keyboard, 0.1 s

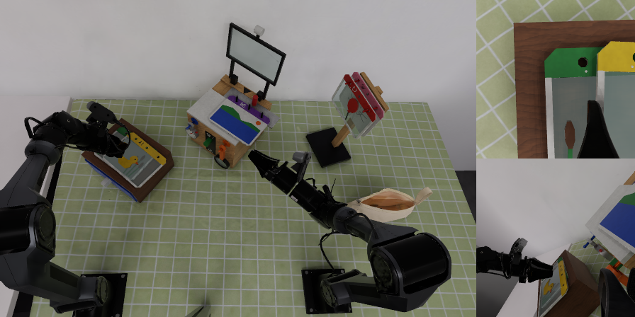R 94 652 330, -75 2 66, 42 78 46, 14. L -288 728 393, 35 86 38, 83 -9 -55, 30. Camera 851, 7 90 44, 100 -7 0

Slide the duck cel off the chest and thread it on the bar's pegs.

R> a26 f7 s4 k3 j3 x1 L> d2 s2 x1
